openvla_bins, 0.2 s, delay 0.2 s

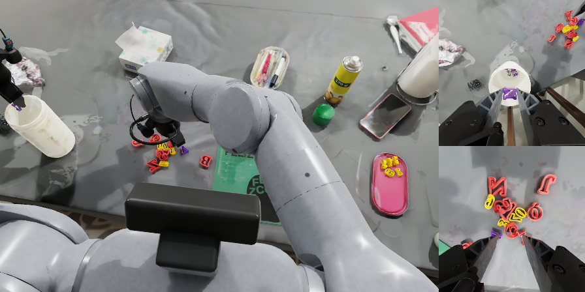R -136 -21 921, 1 43 90, -56 -75 36, 41. L -485 -102 757, -1 43 90, 78 57 -26, 24. Camera 864, 0 -43 -90

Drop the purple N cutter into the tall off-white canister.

128 128 127 127 127 129 125 128 129 128 127 128 128 67
